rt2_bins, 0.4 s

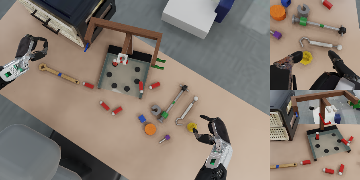R 417 -441 104, 25 56 -79, 97 -12 22, 50, tips 23 10 163, 10 71 151, -2 34 79, -16 33 80, -26 24 71. L 494 285 95, 80 -16 -58, 56 54 63, 0, tips -24 39 155, -10 47 144, 2 34 81, 17 32 80, 27 23 72. Camera 226 -231 1097, 21 8 -97, 39 -92 1

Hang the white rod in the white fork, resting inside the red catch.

0 142 139 131 78 116 190 115 128 128 128 128 128 128 128 128 128 128 128 128 128 128 128 128 128 128 128 128 128 255 128 128 128 128 128 128 128 128 128 128 128 128 128 128 128
